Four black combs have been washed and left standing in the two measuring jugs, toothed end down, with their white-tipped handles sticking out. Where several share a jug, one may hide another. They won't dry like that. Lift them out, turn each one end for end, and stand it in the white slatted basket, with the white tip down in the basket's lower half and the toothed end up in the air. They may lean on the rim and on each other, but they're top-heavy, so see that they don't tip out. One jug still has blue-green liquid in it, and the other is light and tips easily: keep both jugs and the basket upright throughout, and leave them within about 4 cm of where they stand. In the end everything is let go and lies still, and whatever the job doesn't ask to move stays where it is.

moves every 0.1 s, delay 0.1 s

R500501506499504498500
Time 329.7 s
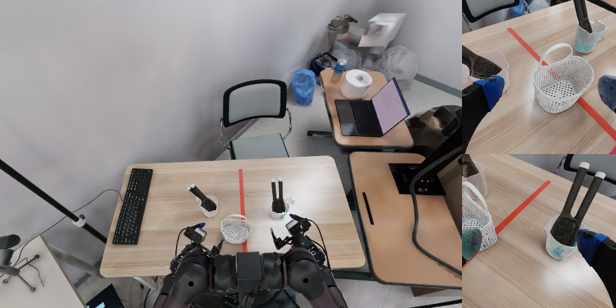C555 R546768353453535581583488554094e577735258 L479768344557530576581495441094e443735252

R500501513497508496500
R496500529494518493492
R495499542491526491492
R490497555489533492481
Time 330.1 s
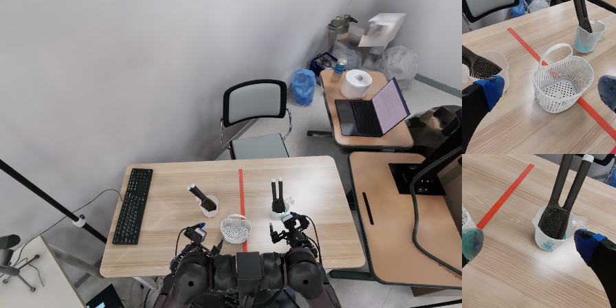C555 R548772360473547584591484538089e571741264 L479768344557530576581495441094e443735252

R489498563488538492485
R484500559492534495473
R485505550494529496480
R491510531495520496479e480498553
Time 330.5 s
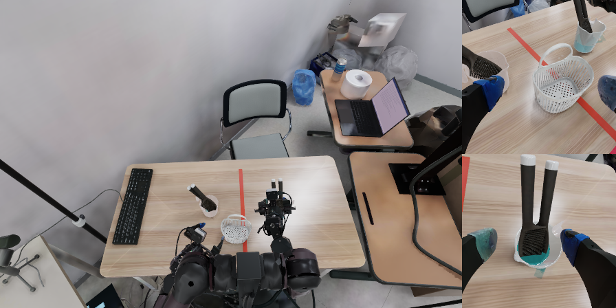C555 R545773382523559577596474492059e552756289 L479768344557530576581495441094e443735252

R493509519497513497488e495495535
R500503509499506497494
R501503502
hold
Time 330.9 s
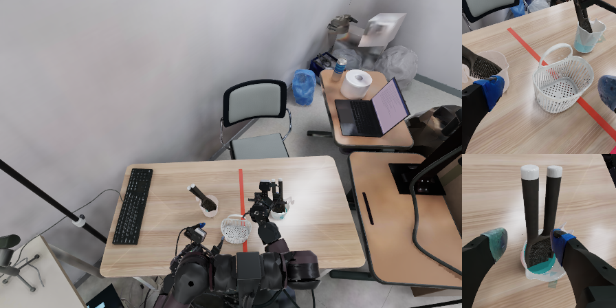C555 R543776388537561570593470478043e546755302 L479768344557530576581495441094e443735253

hold
R503506500 L502496504498500496495
R505512501 L505492507495499493495
R509522503 L511482517490499485483
R513530505 L516472525485498477485e487511527
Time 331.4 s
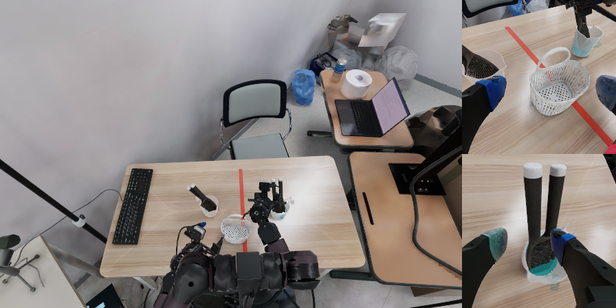C555 R543778390536561571593470478043e546755302 L480767346559530575581483444086e442736255

R514528506498502499492 L521463533480498471472e485516540
R514521507498502499492 L525460535476500468479
R509510508500501500493 L523461533479500471474
R507505506 L519466530481500476484
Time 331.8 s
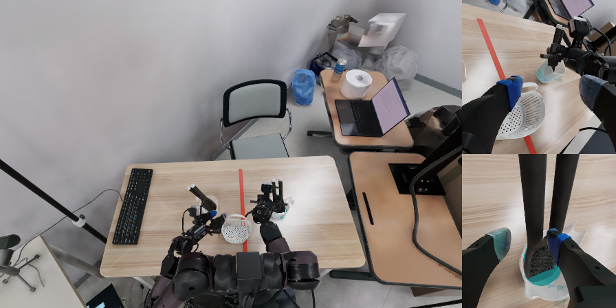C555 R547788392537562569593470478035e547755303 L488753359568524569564435459053e439743269

R504502503500500499466 L512478521486500484487e520521530
R503501501499500499467 L508484514492500490494e524519519
R502500500499500500482 L502492508496499495500
R502499500500500500483 L499495505
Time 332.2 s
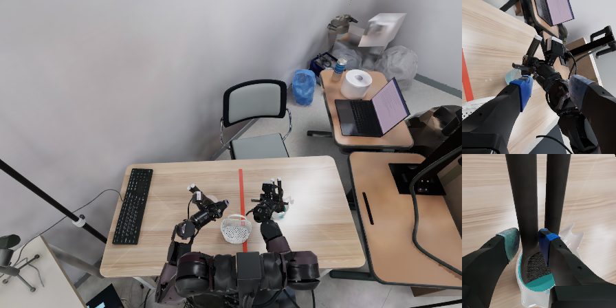C555 R548788393537561570593470477018e547755304 L493746365574521564548417473036e444750280

R502494500500500500483 L499499502e515508500
R502489501 Le520510499
R502471504 L499498502
R501454507 L498498502
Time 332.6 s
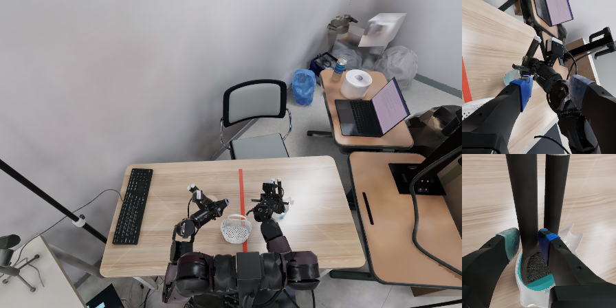C555 R548787392537564567593470478018e547754305 L493745366574521564547416473036e449753281

R499439510503498498490 L499499501e515506500
R498435509502496498490e514491523 Le520508501
R495446504501487494490e523492517 L500497502
R492457500500478490490 L499498502
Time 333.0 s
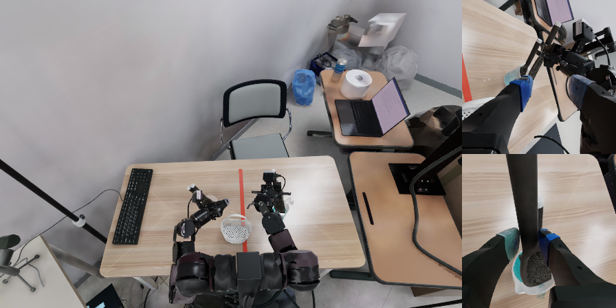C555 R547766395535563569593467483018e551752310 L493746366574521564547416474036e454755282

R486479491497468486490 L499499501e515505502
R484490487496462482490 L499499501e519506502
R484498483497459479490 L499497502
R482499483499457479490 L499498502
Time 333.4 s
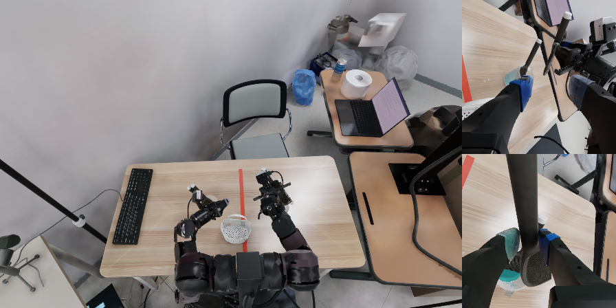C555 R540758391513561578581448526018e563750310 L493746366574521564547416474036e458756282

R482500482501457479490 L499499502
R483500482503458479490 Le513503502
R483502481505458478490 Le515503502
R483502481506458479490 L499498501
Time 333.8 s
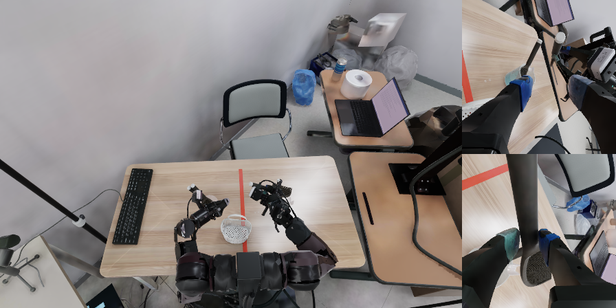C555 R532758384482558579534428561018e579743306 L493745366574521564548416473036e460757283

R484502481508458479490
R484500482510458480490
R484500482512458481490e523464507
R485502483514459482490e517467510
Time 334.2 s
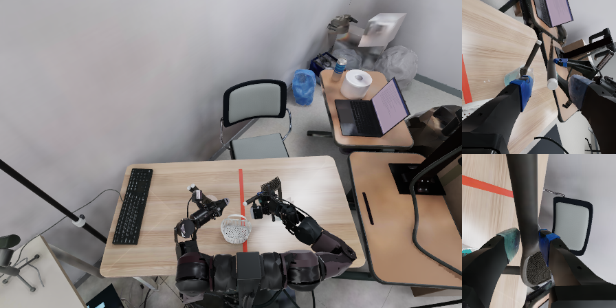C555 R523759375451557566475419552018e590732305 L493745366573521565547416473036e462757283

R487503485516459484490
R485502485517459486490
R486501485518460488490
R485501485519459490490
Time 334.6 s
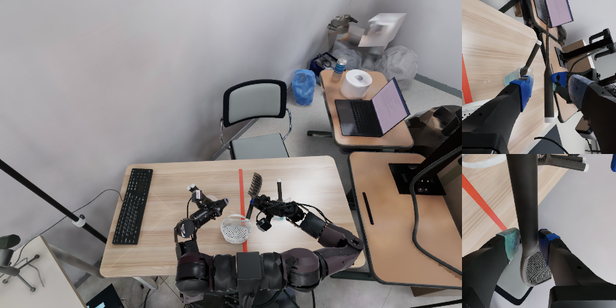C555 R516760367429556542439421504018e594723310 L493745366573521565547416473036e462757283

R485501485521459492490
R483500485521459494490
R484500487519464496490
R486500490517469498490
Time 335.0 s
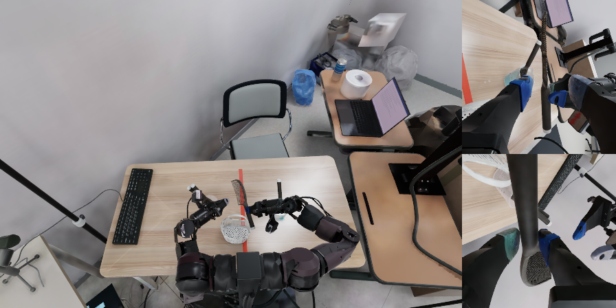C555 R510761359418556512447434446018e592722315 L493745366573521565547416473036e462757283

R491500493511479500490
R494499496507487500490
R498500499504494500490
hold
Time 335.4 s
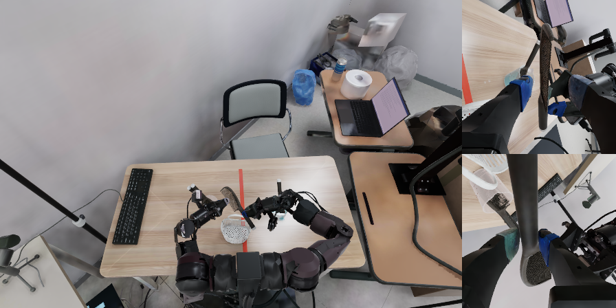C555 R507761356417555497465444425018e588723320 L493745366573521565547416473036e462757283

hold
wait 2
L503502503499498502500
L506504505498497503500
L514507508496497505500
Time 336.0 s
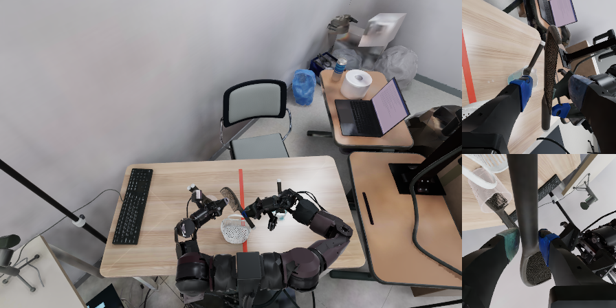C555 R507761356417555497466444424018e588723320 L492747367571524566550417476036e462757284

L518509512494496507500
L520506512496498505489
L518505511498500502489
L511505507499500500490e494499507
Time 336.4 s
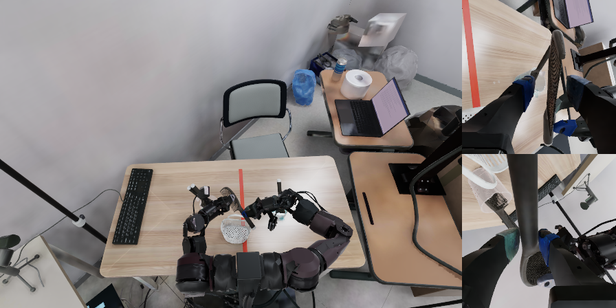C555 R507761356417555497466444424018e588723320 L498749372566533568557420483029e464757288

L507504504499500500495e490499504
L503504501499501501476
L502502500499501500478
L501502500500500500491
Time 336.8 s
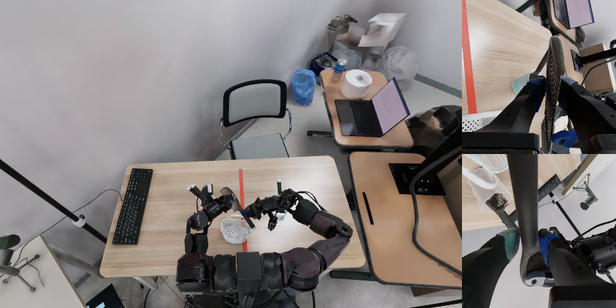C555 R507761356417555497466445424018e588723320 L500750374566533568557420483009e463757290

L501502500500500501492
R500499500500500500525 L500502500499500501492
R500499500500500500525 L500502499499500500492
R504497500500500500519 L501502499
R507495501 L501502499e492499500
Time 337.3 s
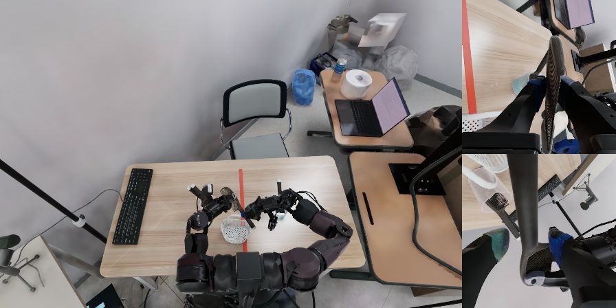C555 R507761356417555497466445424040e589723320 L500750374566533568557420484009e462757290

R514489501499501500500 L495503498502499500492e491499492
R522485503498502500500 L490506496504497499492
R527486506493509500500 L476512493508491497492
R528490508488516501500 L463515491512487496492
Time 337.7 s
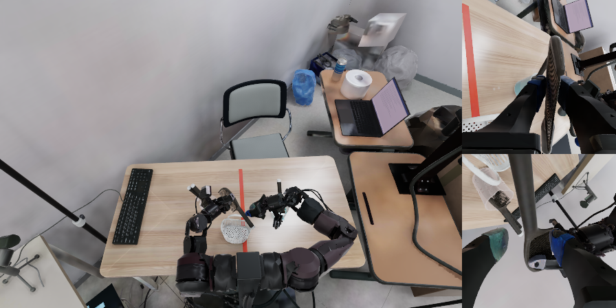C555 R513757357416555497464442427041e591720318 L497751374563528572557420481009e461757285

R528501511480526502500 L452520487516482496492
R525508512474532504500 L445522485519478496492
R524515511471535506500 L448526485516480497492e502488464
R524517511470537507500 L455524487513482499492e496491479
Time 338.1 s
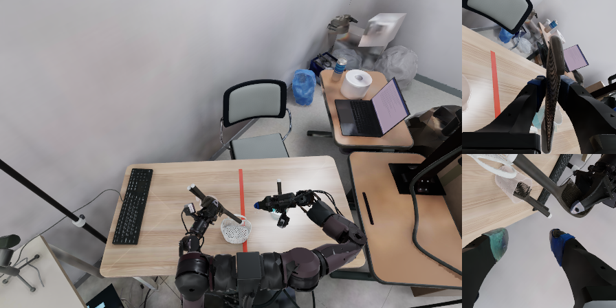C555 R522756362416552513447423464041e595717312 L478755369543502590560424473009e464754269

R524518511469537510500 L470518491508488501492
R524517511470536512500 L481513493504493501492
R524518511471536513500 L491505497502497500492e488496497
R526518512472536514500 L497503498e484496497
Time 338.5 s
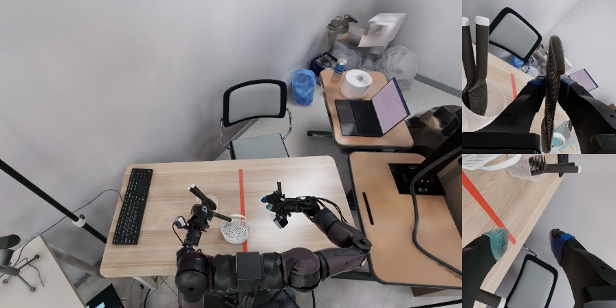C555 R530761368420549534458413528041e597717307 L467760366528490596564428474009e464752264

R525518512472536517500 L502504498
R525518512473536519500 L501503498
R525519511475535521500e498511489 L500503498
R525519510476535522500e497513489 L500502498
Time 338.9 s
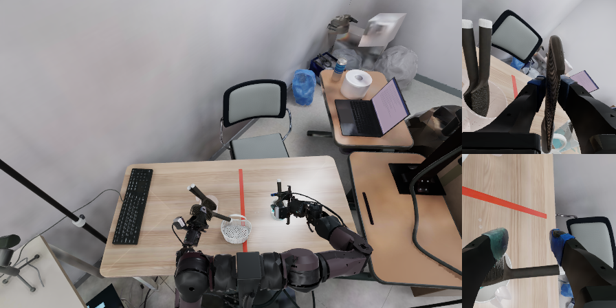C555 R539766375431547554506429570041e598719303 L466760366528490596565428474009e460751264

R524519511477535524500 L500502498e487496499
R522518511478534526500 L501502499e485495499
R523517512481535527500 L502503498
R523517512483535528500 L501502498
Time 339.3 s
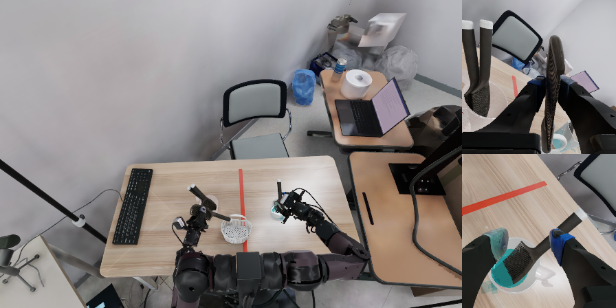C555 R549772382446546570563466570041e597724300 L466760366528490596565428474009e457750264

R520516510486530526500 L500502498
R518514509489526523500 L500502499
R513510506493518516500 L501502499e490497500
R508507503496511510500 L501502499e488496500
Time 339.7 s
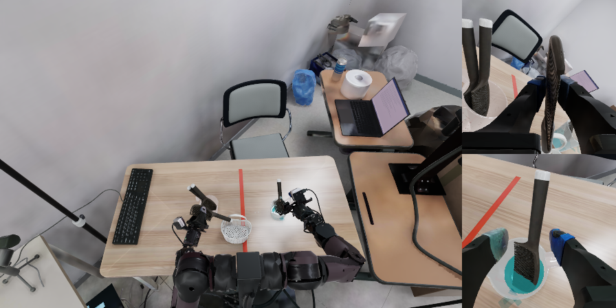C555 R556777387461544581591505541041e594729299 L466760366527490596565428474009e457750264

R504504501498505505500 L501503498
R502502499499502502500 L501503498
R501501499 L500503498
L500503498
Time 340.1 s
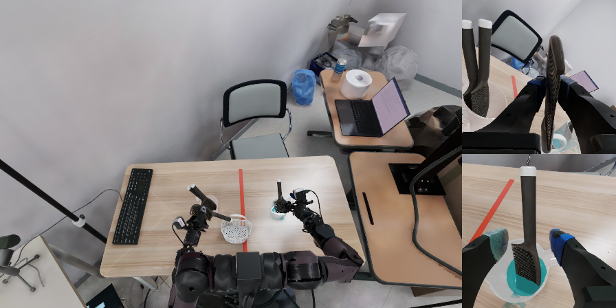C555 R558778388464544582593512535041e593731298 L466760366528489596565428473009e454750264

L500503498
L500502498
L500502498
L501502499
L501502499
